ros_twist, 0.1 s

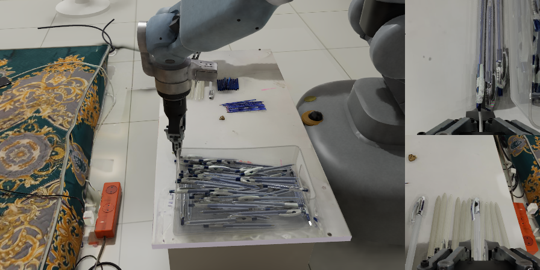R 514 -83 26, 9 70 -71, 99 4 16, 17. L 494 252 14, 0 0 -100, -2 100 0, 4. Camera 384 906 609, 6 -77 -63, -100 -7 -1

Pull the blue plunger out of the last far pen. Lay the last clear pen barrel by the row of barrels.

right_twist: {linear: {x: -0.030, y: -0.010, z: 0.107}, angular: {x: 0.01, y: -0.02, z: -0.03}}
right_gripper: {position: 0.019}
left_twist: {linear: {x: -0.003, y: -0.008, z: 0.045}, angular: {x: 0.00, y: -0.05, z: 0.09}}
left_gripper: {position: 0.000}
